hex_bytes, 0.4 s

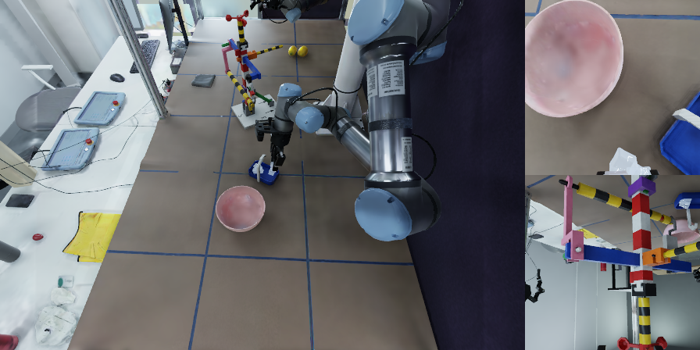R -37 537 1339, -50 22 -84, 86 -1 -51, 44. L 35 835 639, -16 95 -28, -18 25 95, 40. Camera 1016, -1 82 58, 100 2 0

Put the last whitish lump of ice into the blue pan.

8008008008008008007E27FC8047FB8028027FAFFF
